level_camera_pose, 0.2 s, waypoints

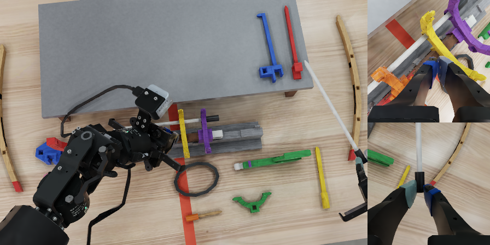R 296 694 122, -15 73 66, 88 -21 43, 10. L -18 755 176, 57 77 28, 75 -35 -56, 0. Camera 824, 0 97 26, 100 0 0
R574674280485573566588479543010 L496689294557577528575465444000

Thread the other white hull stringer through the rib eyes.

R574669281479570569579471554000
